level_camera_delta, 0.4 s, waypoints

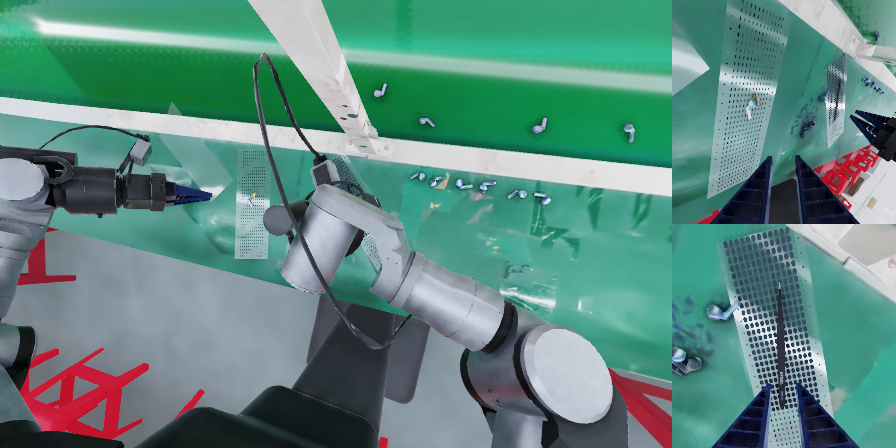R -110 625 10, -8 98 18, 92 0 40, 23. L -430 564 43, 68 73 4, 71 -67 22, 22. Camera 686, -24 97 -3, 97 24 0

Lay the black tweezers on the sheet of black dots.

R535473460501500500501 L500500500500500500499
